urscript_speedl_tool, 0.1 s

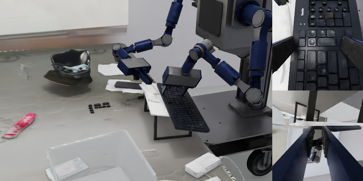R 62 751 1764, 55 31 -78, 78 15 61, 15. L 174 756 1650, -21 81 55, 98 17 13, 86. Camera 914, 0 41 91, 100 0 0

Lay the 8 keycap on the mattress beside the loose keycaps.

speedl(in_tool([0.000, 0.000, 0.000, 0.00, 0.00, 0.00]), a=5) # right
rq_move(255) # right
speedl(in_tool([0.000, 0.000, 0.000, 0.00, 0.00, 0.00]), a=5) # left
rq_move(0) # left
